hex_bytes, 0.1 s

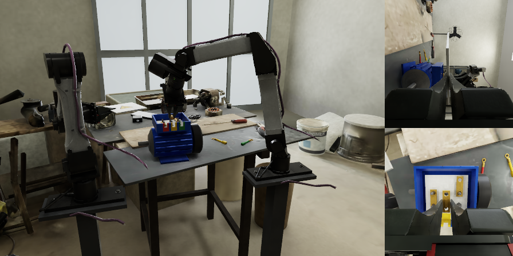R -79 307 1068, -20 75 63, 96 4 27, 15. L -312 295 1087, 57 1 82, -1 -100 2, 4. Camera 484, 0 32 95, 100 0 0

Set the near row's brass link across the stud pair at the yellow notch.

7D47F982D7D77E07E0FFF800800800800800800FFF
